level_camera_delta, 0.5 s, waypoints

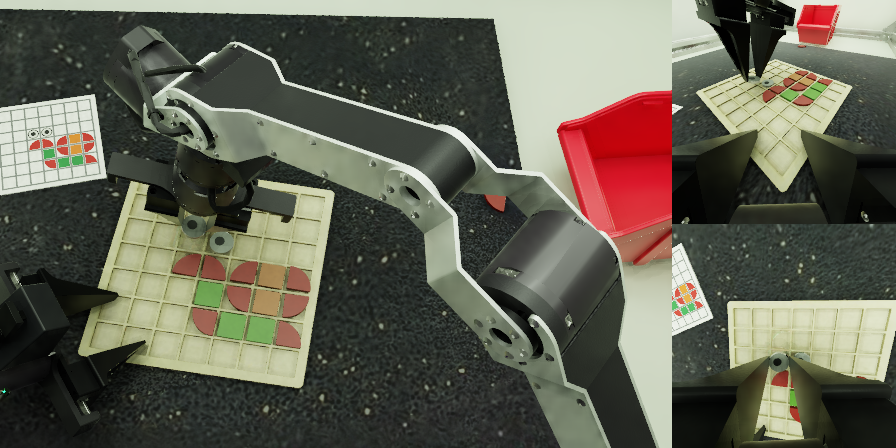R -76 656 324, -17 98 9, 98 18 -11, 23. L -140 677 222, 66 58 48, 56 4 -83, 53. Camera 691, 9 89 44, 100 -10 0

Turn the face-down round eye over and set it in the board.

R496516498500502487493 L486522485490496508499
